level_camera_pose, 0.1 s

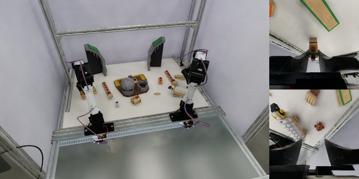R 443 867 1020, -20 96 19, 72 1 70, 83. L -416 935 959, 2 100 -3, 93 -3 -36, 31. Camera 999, 0 69 73, 100 0 0
R611717505480596519572501570083 L396734490502600497593497464031

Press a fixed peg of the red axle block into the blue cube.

R615724508484596521580500560084 L396735490502600496594497465000
